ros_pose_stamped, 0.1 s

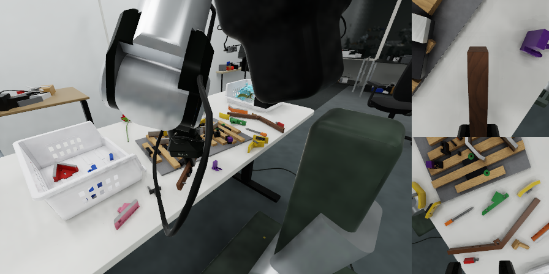R 262 -317 292, -4 25 -97, 86 -48 -16, 35. L 114 180 66, -6 -14 -99, -87 -48 12, 11. Camera -295 509 447, 62 -62 -48, -70 -71 0
right_pose: {position: {x: 0.2618, y: -0.3166, z: 0.2919}, orientation: {x: -0.859, y: -0.495, z: -0.046, w: 0.120}}
right_gripper: {position: 0.0345}
left_pose: {position: {x: 0.1145, y: 0.1797, z: 0.0657}, orientation: {x: 0.861, y: -0.503, z: 0.008, w: 0.077}}
left_gripper: {position: 0.0114}

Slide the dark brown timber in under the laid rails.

right_pose: {position: {x: 0.2602, y: -0.3022, z: 0.2879}, orientation: {x: -0.865, y: -0.481, z: -0.043, w: 0.136}}
right_gripper: {position: 0.0339}
left_pose: {position: {x: 0.1229, y: 0.1732, z: 0.0695}, orientation: {x: 0.873, y: -0.480, z: 0.010, w: 0.090}}
left_gripper: {position: 0.0000}
